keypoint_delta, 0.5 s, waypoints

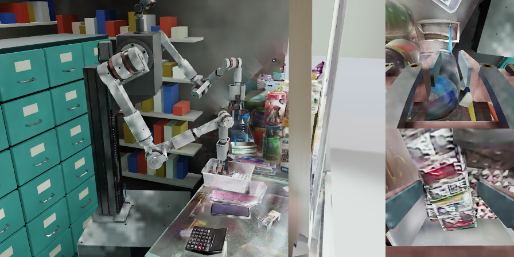R 148 772 1448, 3 100 9, -36 10 -93, 78. L 250 597 1820, 1 100 -1, -100 1 -7, 27. Base. Camera 811, 0 34 94, 100 0 0

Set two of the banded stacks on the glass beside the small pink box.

R507501508477509481510494485 L500500500496500500505500500 B500500500
